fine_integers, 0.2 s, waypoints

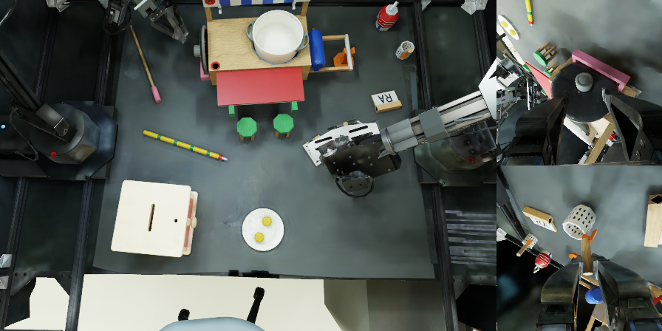R 34 -197 73, 57 -33 -75, -16 85 -50, 10. L 235 196 127, -52 -54 -66, 77 5 -64, 39. Camera -239 26 818, 22 1 -97, 2 -100 -1
3374,-19681,7299,-4074,24860,-6071,1034,23507,19568,12666,-17048,-22042,12424,3866

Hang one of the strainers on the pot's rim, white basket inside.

4246,-18133,12123,-4470,24753,-5907,0,23510,19581,12659,-17054,-22037,12423,3942
